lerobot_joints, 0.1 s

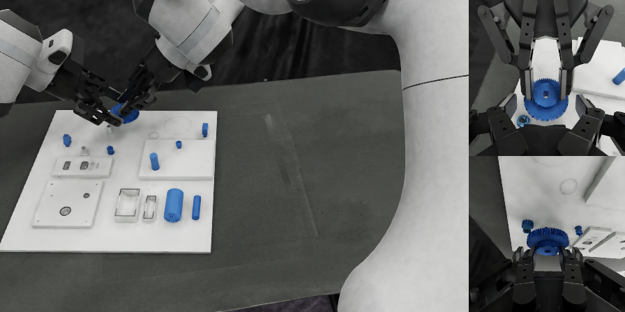R joints -4 47 27 -94 41 141 26, 649 86 87, -2 71 -71, -100 -2 1, 31. L joints 6 40 -8 -100 -52 126 82, 648 107 74, 0 -71 -71, -100 -1 0, 76. Camera -120 -5 707, 67 -13 -73, -18 -98 1
{"right_j1.pos": -4.0, "right_j2.pos": 47.0, "right_j3.pos": 27.0, "right_j4.pos": -94.5, "right_j5.pos": 41.1, "right_j6.pos": 141.0, "right_j7.pos": 25.6, "right_grip.pos": 36, "left_j1.pos": 6.2, "left_j2.pos": 40.3, "left_j3.pos": -8.2, "left_j4.pos": -99.8, "left_j5.pos": -52.2, "left_j6.pos": 126.2, "left_j7.pos": 81.9, "left_grip.pos": 90}

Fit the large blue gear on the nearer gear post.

{"right_j1.pos": -4.1, "right_j2.pos": 47.0, "right_j3.pos": 27.0, "right_j4.pos": -94.5, "right_j5.pos": 41.1, "right_j6.pos": 141.0, "right_j7.pos": 25.5, "right_grip.pos": 0, "left_j1.pos": 6.1, "left_j2.pos": 40.7, "left_j3.pos": -8.4, "left_j4.pos": -99.8, "left_j5.pos": -52.9, "left_j6.pos": 126.9, "left_j7.pos": 82.0, "left_grip.pos": 90}
